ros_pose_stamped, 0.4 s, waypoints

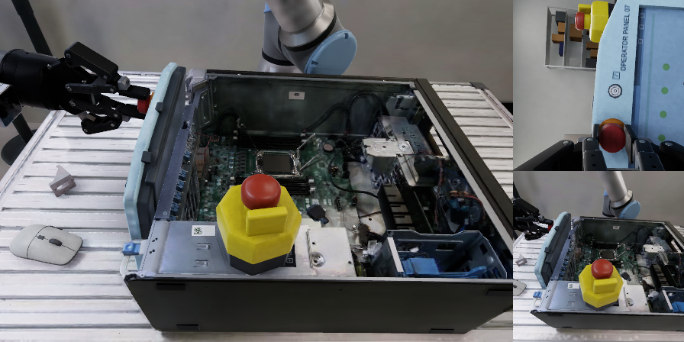R 255 385 210, -98 10 -14, 15 3 -99, 30. Camera 111 772 480, -5 -69 -73, -100 3 5
pose: {position: {x: 0.2549, y: 0.3853, z: 0.2104}, orientation: {x: -0.549, y: -0.519, z: 0.428, w: 0.496}}
gripper: {position: 0.0300}

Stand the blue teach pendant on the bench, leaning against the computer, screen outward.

pose: {position: {x: 0.2544, y: 0.3854, z: 0.2083}, orientation: {x: -0.549, y: -0.519, z: 0.423, w: 0.499}}
gripper: {position: 0.0517}
